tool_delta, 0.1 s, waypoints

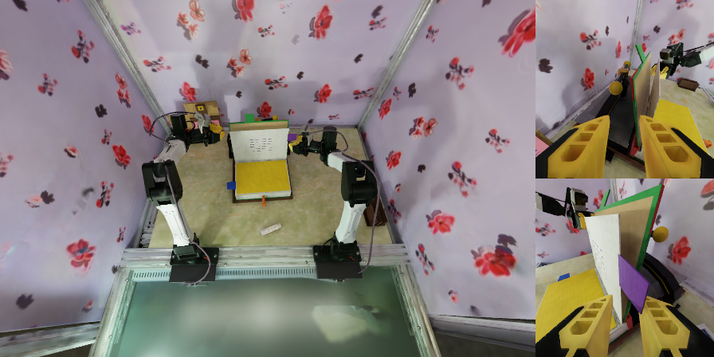R 120 782 653, -89 21 40, 42 8 90, 29. L -215 723 673, 90 18 40, 42 -13 -90, 35. Camera 963, 0 86 50, 100 0 0

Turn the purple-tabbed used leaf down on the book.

R506461473498503458495 L505510519501500501501
